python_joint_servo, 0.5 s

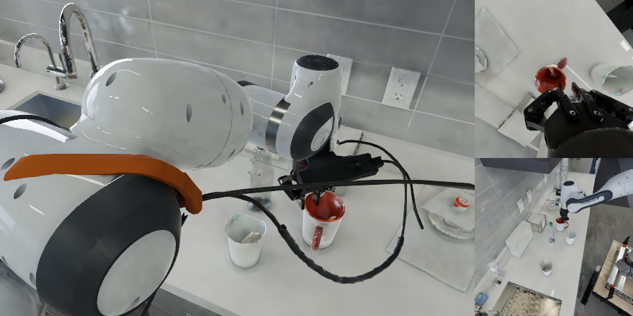R joints -2 11 5 -110 -5 127 -52, 625 23 315, 8 -5 -100, -84 54 -9, 31. Camera 91 -242 950, 56 50 -66, 67 -74 0
arm.servo_j([-0.030, 0.200, 0.087, -1.919, -0.080, 2.211, -0.904])
arm.gripper.move(0.031)

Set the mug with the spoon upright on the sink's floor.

arm.servo_j([-0.028, 0.251, 0.086, -1.938, -0.089, 2.276, -0.892])
